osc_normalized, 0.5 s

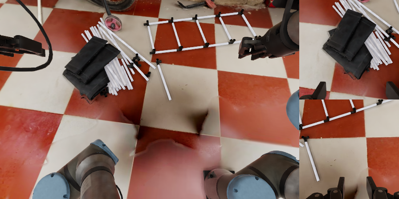R 402 -301 387, 41 -1 -91, -13 -99 -4, 36. L 370 353 426, 47 -1 -88, 0 -100 1, 87. Camera 76 6 760, 41 0 -91, 1 -100 0

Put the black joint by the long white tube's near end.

[0.335, 0.615, -0.548, 0.085, 0.223, -0.380, 0.17, 0.000, 0.000, 0.000, 0.000, 0.000, 0.000, -0.99]
